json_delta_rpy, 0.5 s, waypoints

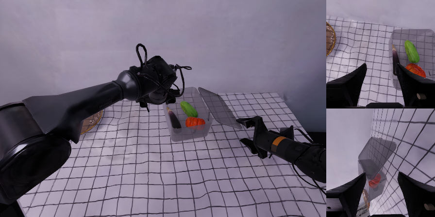R 322 -264 95, 78 29 -55, -48 -28 -83, 77. L 401 50 167, 47 10 -88, 19 -98 -2, 69. Camera 7 17 549, 69 2 -72, 0 -100 -2

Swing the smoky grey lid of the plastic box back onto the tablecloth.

{"right": {"position": {"x": -2.3, "y": -1.2, "z": -0.8}, "rotation": {"roll": 0.0, "pitch": 0.4, "yaw": -0.1}, "grip": 0.79}, "left": {"position": {"x": 1.2, "y": -2.9, "z": 7.1}, "rotation": {"roll": -1.5, "pitch": -0.5, "yaw": 0.0}, "grip": 0.70}}
